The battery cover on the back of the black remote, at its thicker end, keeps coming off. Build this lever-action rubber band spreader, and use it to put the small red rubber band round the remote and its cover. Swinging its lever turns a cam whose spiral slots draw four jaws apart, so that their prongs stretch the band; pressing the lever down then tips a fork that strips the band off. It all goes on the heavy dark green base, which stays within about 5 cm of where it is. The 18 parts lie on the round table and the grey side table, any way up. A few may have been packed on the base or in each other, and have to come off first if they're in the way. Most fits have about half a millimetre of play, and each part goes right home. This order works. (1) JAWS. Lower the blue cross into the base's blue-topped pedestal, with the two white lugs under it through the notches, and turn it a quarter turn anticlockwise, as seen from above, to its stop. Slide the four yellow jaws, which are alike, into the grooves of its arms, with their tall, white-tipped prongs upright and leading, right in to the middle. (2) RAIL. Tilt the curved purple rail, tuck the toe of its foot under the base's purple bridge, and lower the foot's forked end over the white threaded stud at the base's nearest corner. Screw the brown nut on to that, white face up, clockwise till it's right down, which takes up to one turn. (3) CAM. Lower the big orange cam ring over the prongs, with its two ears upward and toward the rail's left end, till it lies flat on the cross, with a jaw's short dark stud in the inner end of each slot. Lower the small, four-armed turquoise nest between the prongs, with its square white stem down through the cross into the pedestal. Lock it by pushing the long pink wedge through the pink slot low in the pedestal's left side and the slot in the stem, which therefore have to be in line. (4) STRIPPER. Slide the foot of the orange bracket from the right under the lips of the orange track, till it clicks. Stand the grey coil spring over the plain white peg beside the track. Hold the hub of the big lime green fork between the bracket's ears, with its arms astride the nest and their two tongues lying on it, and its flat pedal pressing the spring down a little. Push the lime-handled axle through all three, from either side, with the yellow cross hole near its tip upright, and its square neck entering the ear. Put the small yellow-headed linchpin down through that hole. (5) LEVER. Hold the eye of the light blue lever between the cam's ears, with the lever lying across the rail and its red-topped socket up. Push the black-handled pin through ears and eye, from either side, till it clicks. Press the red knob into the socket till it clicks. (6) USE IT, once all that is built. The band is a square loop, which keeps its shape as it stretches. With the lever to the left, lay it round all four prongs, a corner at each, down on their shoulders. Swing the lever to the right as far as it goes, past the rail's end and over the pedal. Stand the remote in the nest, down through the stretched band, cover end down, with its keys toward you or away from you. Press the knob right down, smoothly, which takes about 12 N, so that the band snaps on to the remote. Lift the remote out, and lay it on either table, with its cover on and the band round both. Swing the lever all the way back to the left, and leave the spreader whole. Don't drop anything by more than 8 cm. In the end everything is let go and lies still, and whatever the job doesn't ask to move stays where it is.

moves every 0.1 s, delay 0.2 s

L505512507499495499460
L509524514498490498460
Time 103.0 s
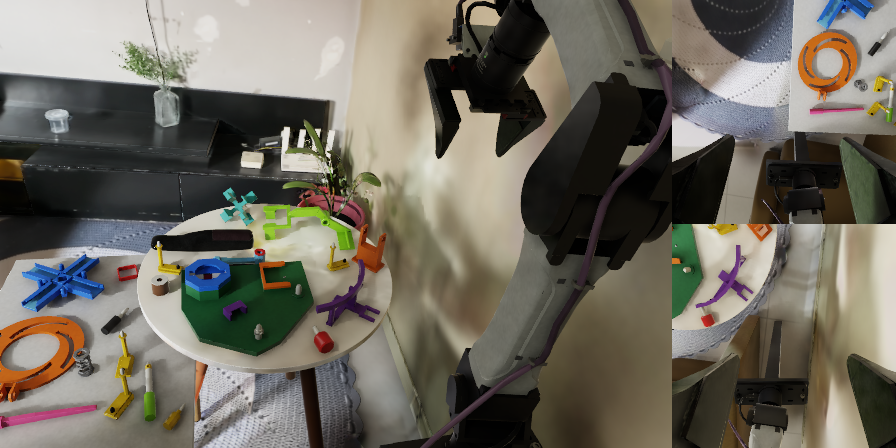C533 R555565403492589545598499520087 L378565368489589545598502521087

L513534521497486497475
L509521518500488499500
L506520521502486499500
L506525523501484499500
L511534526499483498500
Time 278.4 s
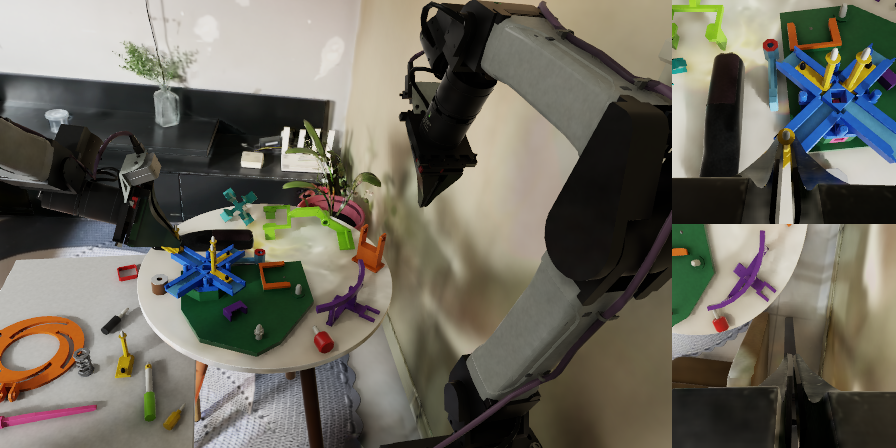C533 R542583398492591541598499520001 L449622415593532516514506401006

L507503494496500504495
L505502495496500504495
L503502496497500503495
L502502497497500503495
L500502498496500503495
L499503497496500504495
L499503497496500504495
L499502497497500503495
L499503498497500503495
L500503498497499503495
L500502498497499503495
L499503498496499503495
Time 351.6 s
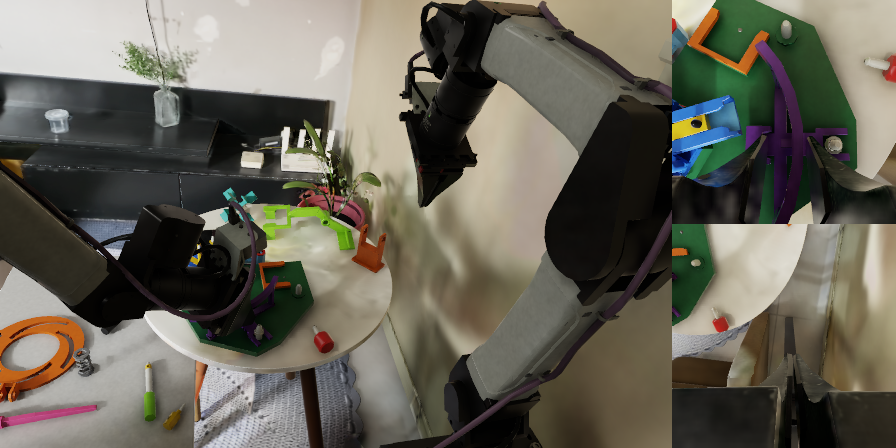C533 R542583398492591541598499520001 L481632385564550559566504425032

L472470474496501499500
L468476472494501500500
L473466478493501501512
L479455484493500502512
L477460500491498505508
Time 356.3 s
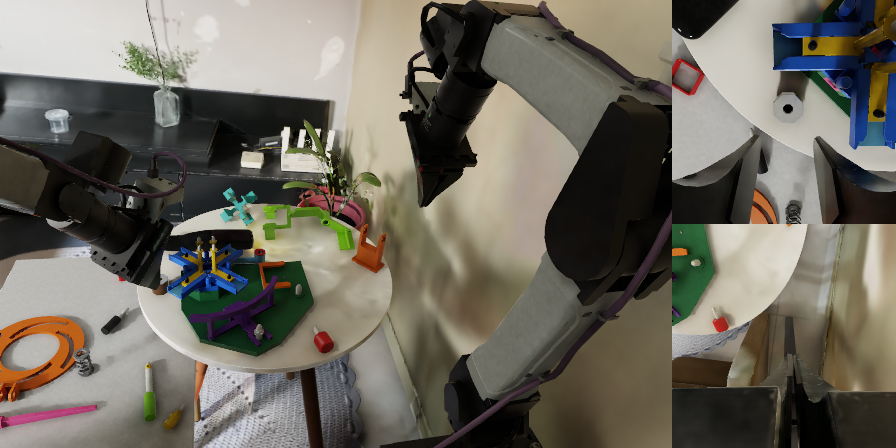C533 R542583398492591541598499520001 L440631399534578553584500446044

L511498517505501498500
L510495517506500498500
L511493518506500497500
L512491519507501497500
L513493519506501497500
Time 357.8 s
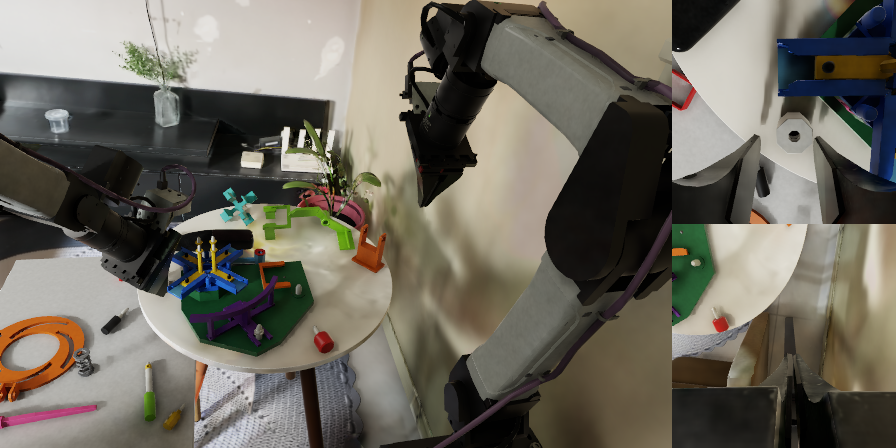C533 R542583398492591541598499520001 L442637403534578553584501446044

L501498502
hold
hold
hold
L500500499499500500460
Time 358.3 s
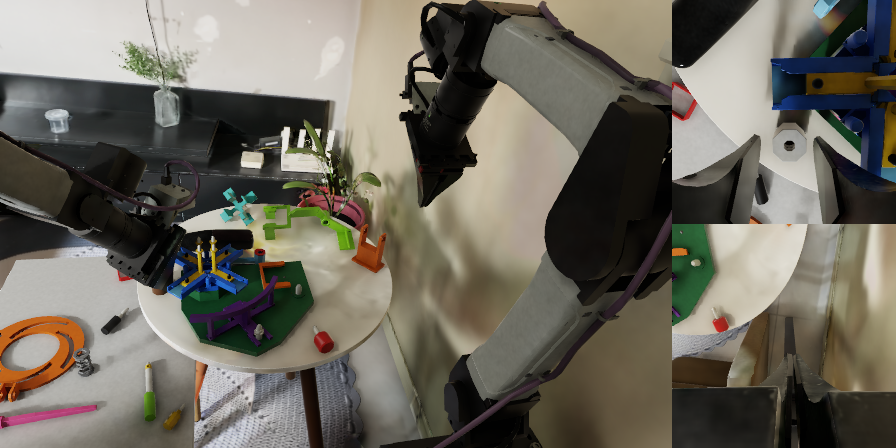C533 R542583398492591541598499520001 L443635404535576555584501445044

L500500499500500500460
L500501499499500500472
L500501498499500500475
L500501498499500500475
L500501498499500500475
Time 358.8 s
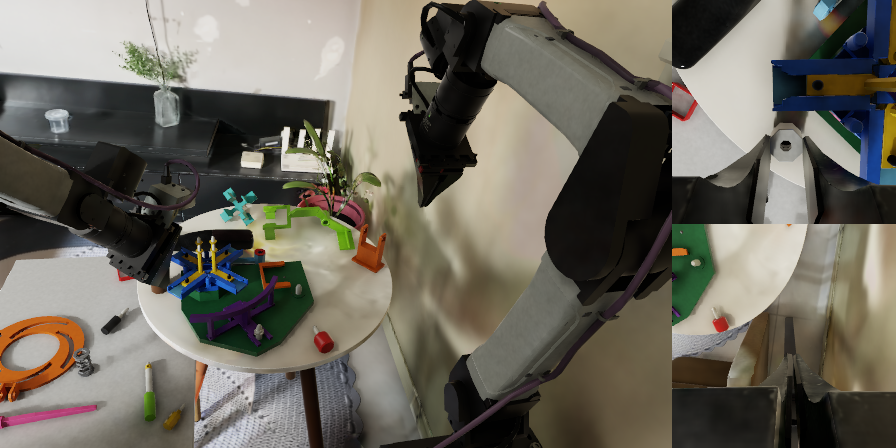C533 R542583398492591541598499520001 L443635405535576555584501446026

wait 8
L500484499
L501466499500499500490
L503444498500493500490
L505426496502488499490
L509426485503481500490
L508438474501476501490
L506465460498472502490
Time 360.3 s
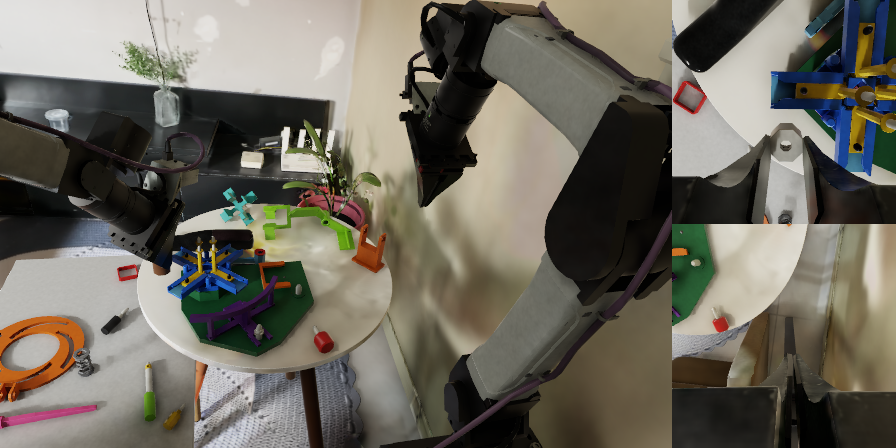C533 R542583398492591541598499520001 L446622405533576556586499450026

L503483456497469502490
L495492468499474502490
L494497468500472503490
L494501466500470503490
L503500464500468503490
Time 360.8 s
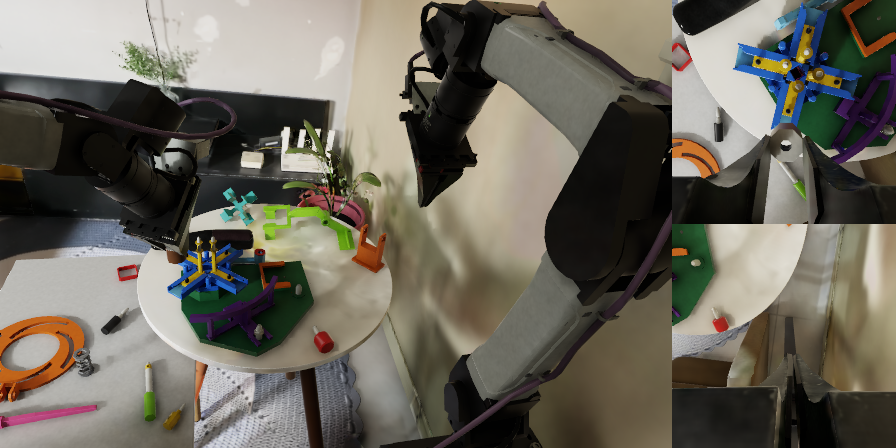C533 R542583398492591541598499520001 L455609392520577561596497472026

L508498466501467503490
L509496476502465503490
L513494487503464503490
L518497496503464504490
L518500498502464505490
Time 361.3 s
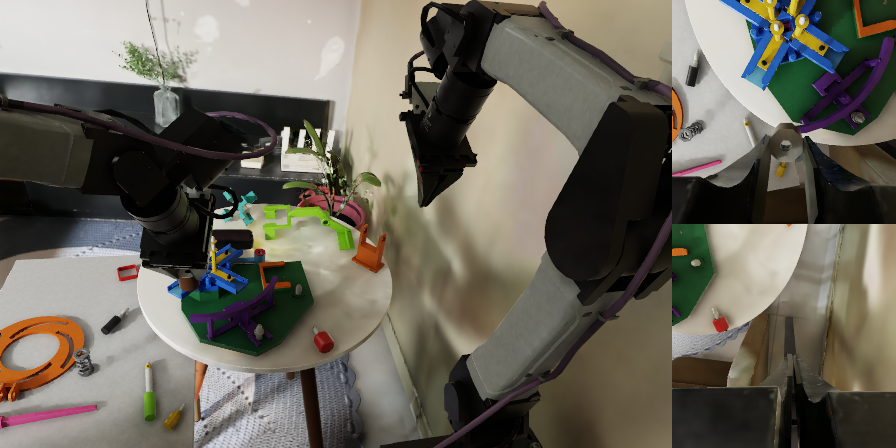C533 R542583398492591541598499520001 L464609380501579562600497502026

L519500500502465506490
L518499501502465507490
L515505499501467508490
L508510496501469509490
L494511492500476510490
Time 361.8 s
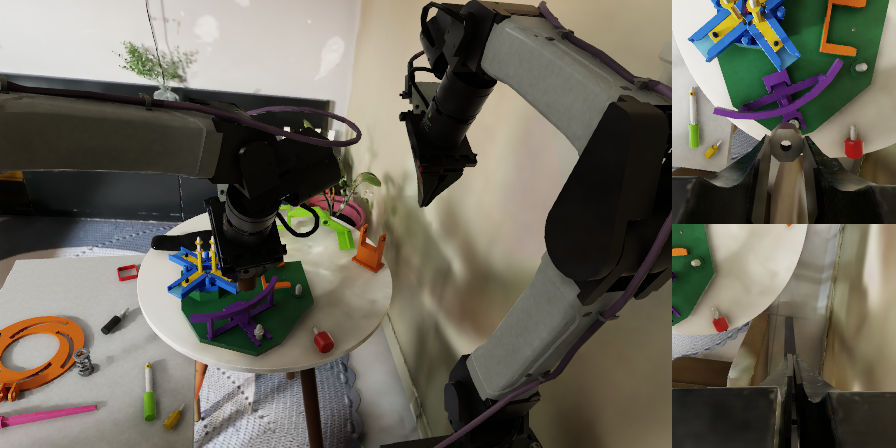C533 R542583398492591541598499520001 L481609381483579558594494535026

L484514491500482511490
L479513491500488511490
L482513495501491510490
L486513496502494509490
L487512497502496509490
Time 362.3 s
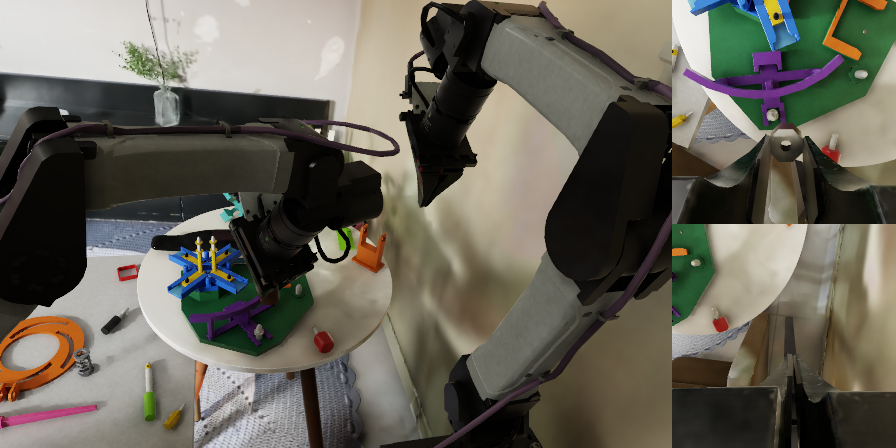C533 R542583398492591541598499520001 L488615380467581549580496560026

L488510497502497509490
L487511498501498509490
L487513498501498510490
L487513498501498510490
L487511498501499510490
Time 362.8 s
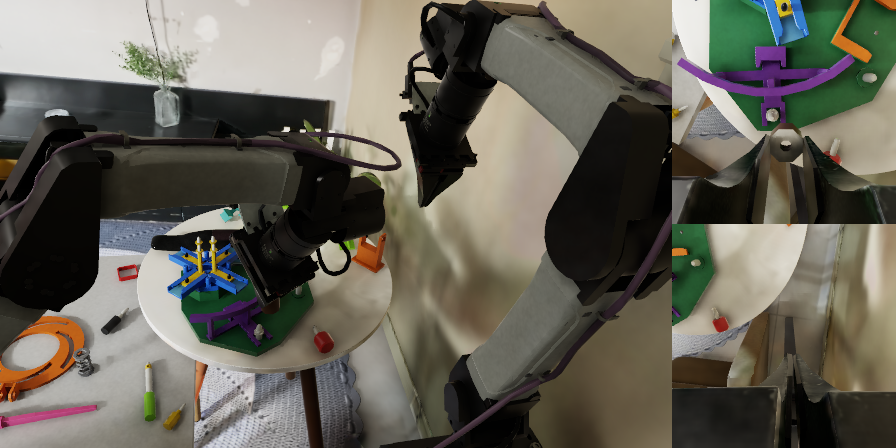C533 R542583398492591541598499520001 L489618379464580548576495565026

L487507498501500509490
L487503498501500509490
L487502498501500509490
L486502498501501509490
L486502498501501509490
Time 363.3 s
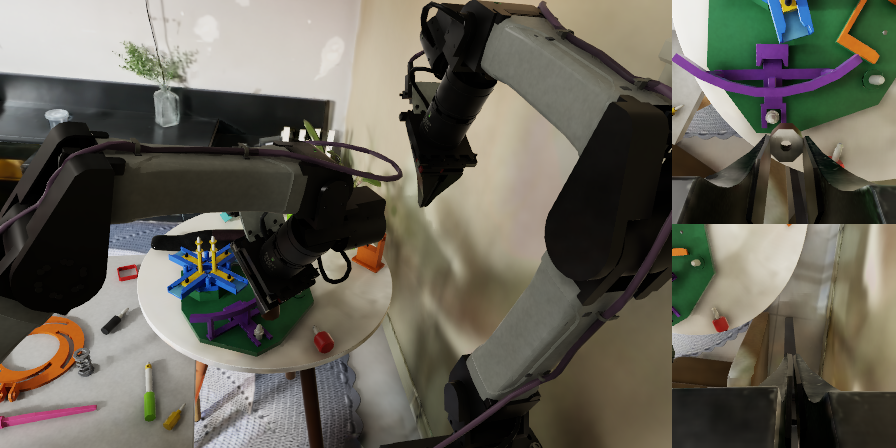C533 R542583398492591541598499520001 L489621379463580547575496567026

L487501498501501509490
L488502498500501508490
L491503498499501506490
L494503499499500503490
L497502499
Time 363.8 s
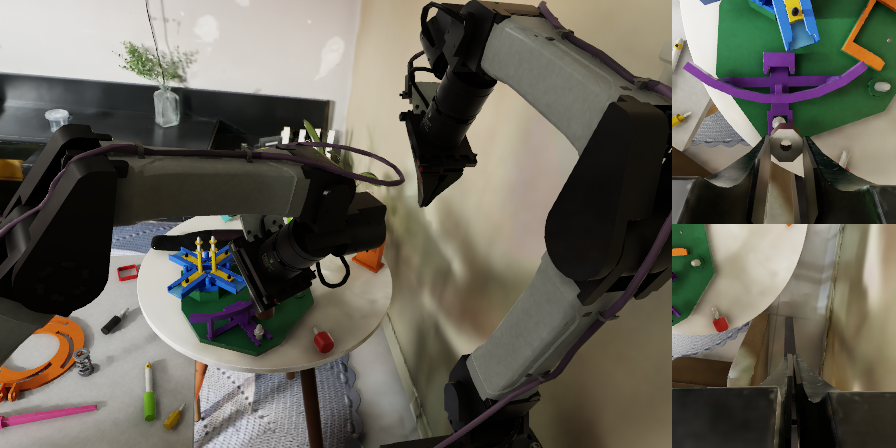C533 R542583398492591541598499520001 L487621379459577548575499566026

L498501499
hold
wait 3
L500503500
L501506500501500501490
L501506501
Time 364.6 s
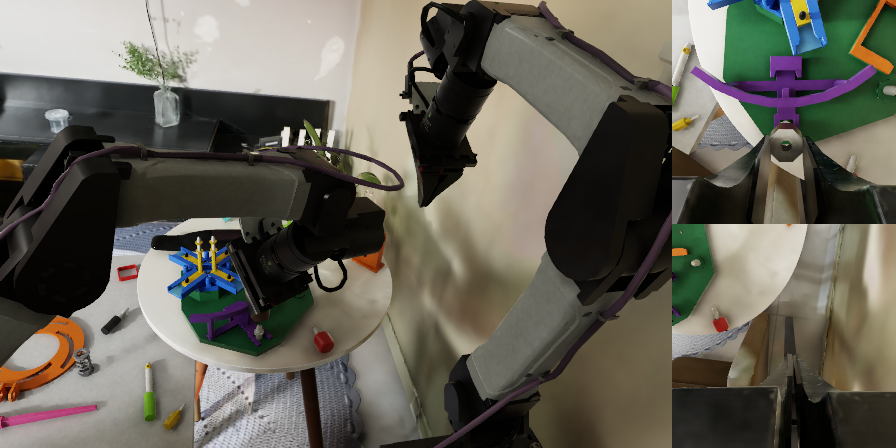C533 R542583398492591541598499520001 L486622379457577548575501566026

L503506502
L503508502
L505508502
L507506503503500498490
L509503505503500497490
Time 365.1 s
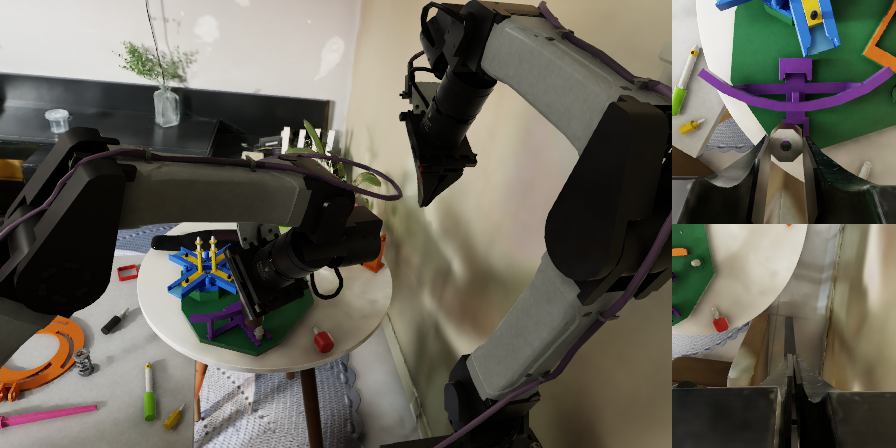C533 R542583398492591541598499520001 L484624378454576547575505566026

L509503504503500497490
L509502504503500497490
L509501504503500497490
L509501504503500497490
L508501504503500497490
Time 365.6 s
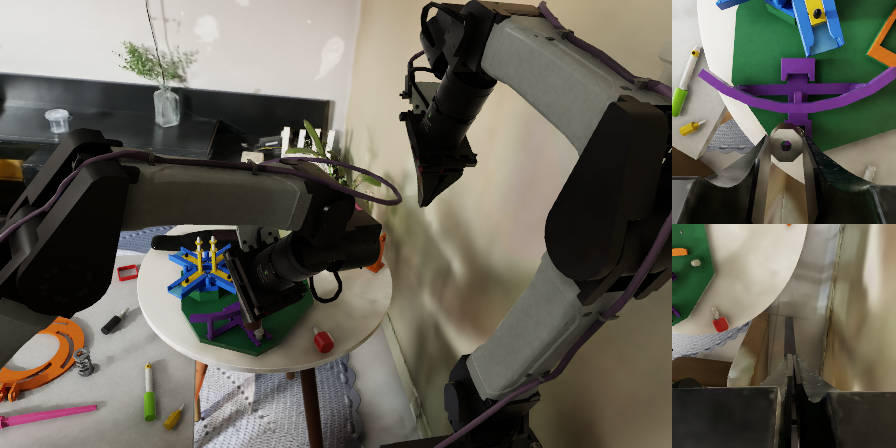C533 R542583398492591541598499520001 L483625378454575547575506566026

L507499504503499497490
L505498503502499498490
L503498502
L502498502
L501497501
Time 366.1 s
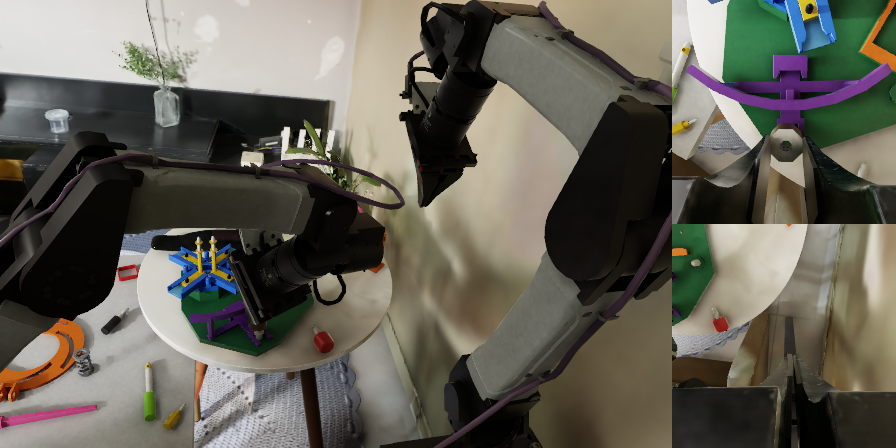C533 R542583398492591541598499520001 L485626378455575548575503566026

L500497500
hold
hold
L498500499
hold
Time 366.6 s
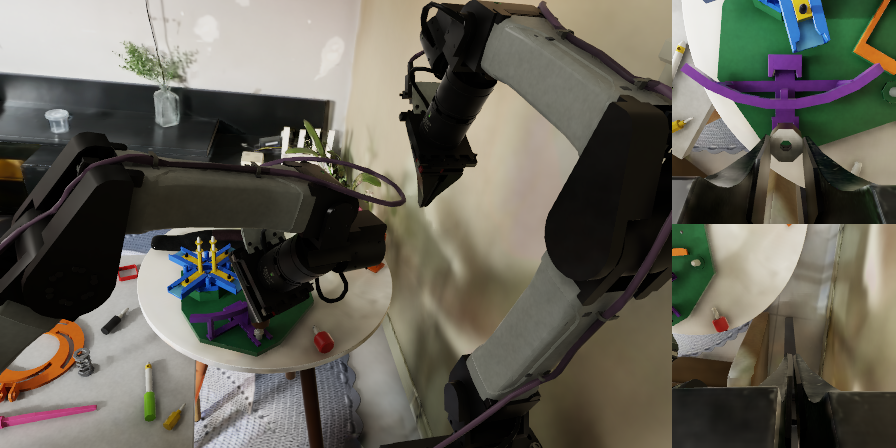C533 R542583398492591541598499520001 L486625379455575548575501567026

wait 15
L500502500
L500503500
L500505500
L500507500
L500509500
L500509500
L502511501
L503512502
L504511503
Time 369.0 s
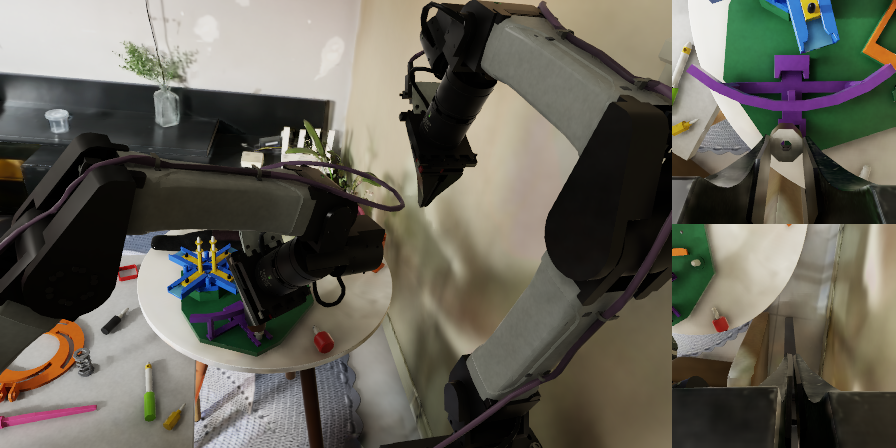C533 R542583398492591541598499520001 L485626378454575548575504567026

L503512502
L503513502
L503513502
L503511501
L502510501
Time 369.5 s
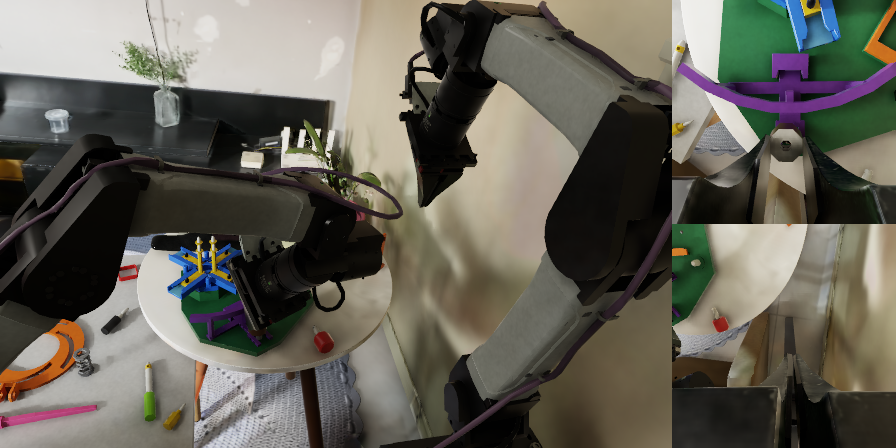C533 R542583398492591541598499520001 L485629378454575548575503567026

L502510501
L502510501
L502510501
L502510501
L503510500499500497490
L504510499498499497490
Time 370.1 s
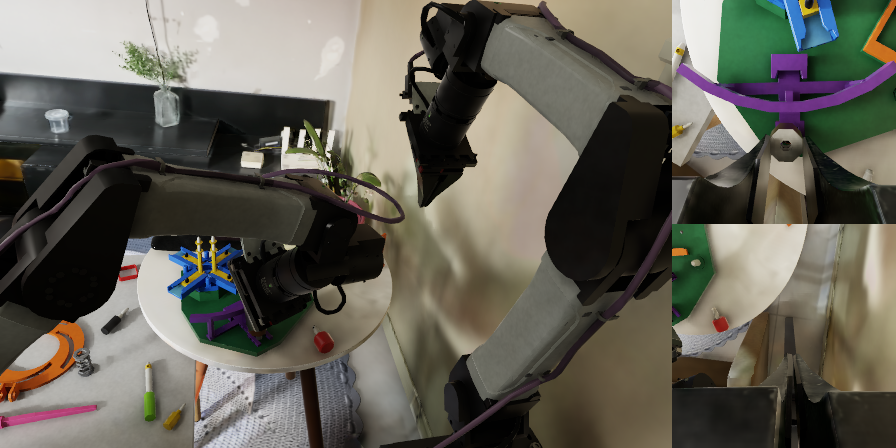C533 R542583398492591541598499520001 L485629378454573550575503566026

L504510499498499497490
L504510500498499497490
L504510500498499497490
L504510500498499497490
L504510500498499497490
L503507500
L503504500499500498490
L503502500499500499490
L503499500500500500490
L503499500
L503500501
L502501502
L502501502
L502502502
L502503501
L502505501
L502507501
L502507501
L502507501
L501507502
L501507501
L501507501
L502507501
L502507501
L502507501
L502506501
L502507501
L502506501
L502506501
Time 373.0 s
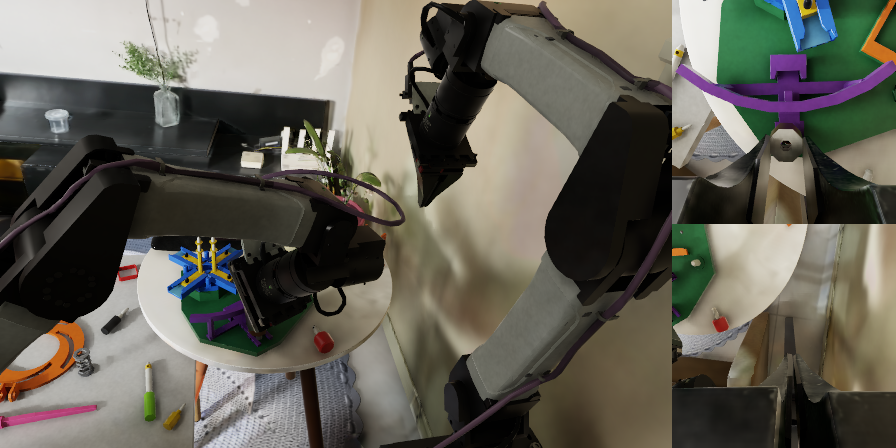C533 R542583398492591541598499520001 L485629378454573551576502565026

L502507500
L502503501498504498490
L503499501496508497490
L503500501496514497490
L505501501496519497490
L505502500496523497490
L505502500496525498490
L505503500496526498490
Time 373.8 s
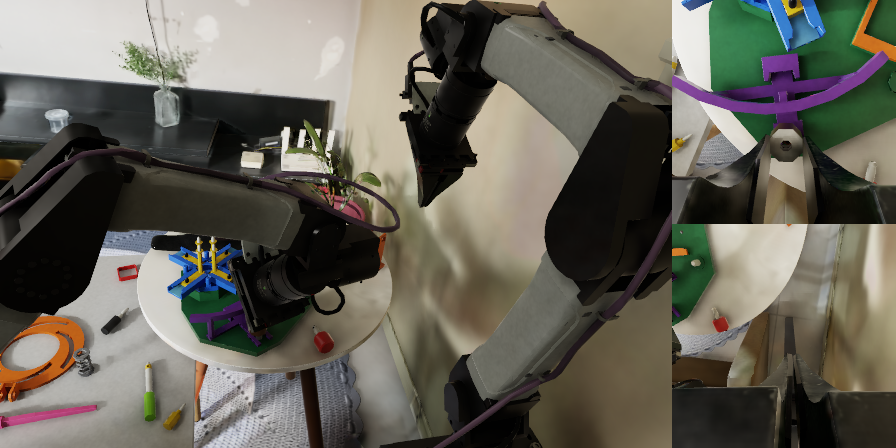C533 R542583398492591541598499520001 L485629379460573555582502558026

L505504499495527499490
L505505499495527499490
L505505500495527500490
L505505500494520499490
L504505499494514499490
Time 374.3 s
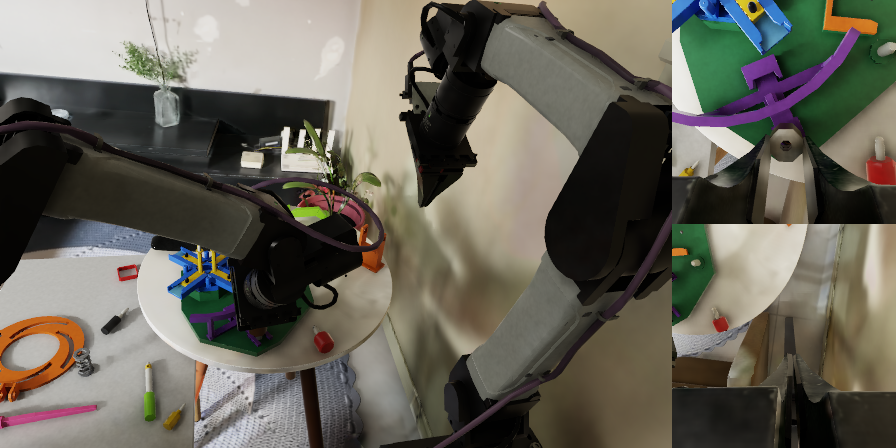C533 R542583398492591541598499520001 L486629379477572565595501532026

L502505498494508499490
L500505498494505498490
L501500498496504498490
L500500497496503499490
L500500498496502498490
